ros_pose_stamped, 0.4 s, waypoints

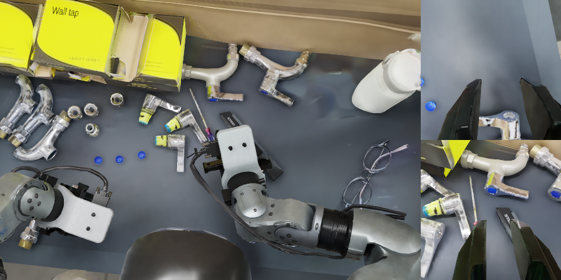R 270 -15 59, 76 29 -58, 33 -94 -4, 20. L 115 183 58, -12 -40 -91, -97 25 2, 34. Camera 121 -4 943, 15 2 -99, 11 -99 0
right_pose: {position: {x: 0.2702, y: -0.0152, z: 0.0590}, orientation: {x: -0.878, y: -0.139, z: -0.449, w: 0.094}}
right_gripper: {position: 0.0197}
left_pose: {position: {x: 0.1148, y: 0.1825, z: 0.0580}, orientation: {x: 0.600, y: -0.771, z: 0.122, w: 0.172}}
left_gripper: {position: 0.0340}

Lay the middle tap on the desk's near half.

right_pose: {position: {x: 0.3353, y: -0.0566, z: 0.0553}, orientation: {x: -0.940, y: 0.066, z: -0.336, w: -0.004}}
left_pose: {position: {x: 0.1127, y: 0.0176, z: 0.0532}, orientation: {x: 0.539, y: -0.792, z: 0.153, w: 0.243}}
left_gripper: {position: 0.0339}
